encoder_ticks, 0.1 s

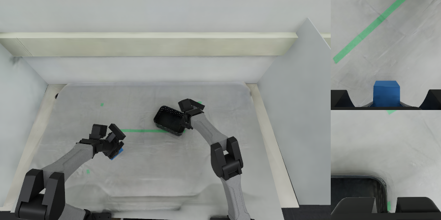R joints 22 142 114 -42 14 46, 488 -126 62, 39 -10 -92, -42 -91 -8, 4. L joints -6 99 52 -22 16 34, 320 263 83, 31 -32 -90, -68 -73 2, 37. Camera 79 -9 986, 49 0 -87, 3 -100 1
2304,3668,3340,1570,2208,2570,4,1981,3178,2636,1801,2235,2438,37

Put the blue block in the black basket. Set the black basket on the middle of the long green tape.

2362,3624,3320,1562,2241,2642,0,1964,3157,2666,1765,2205,2375,0
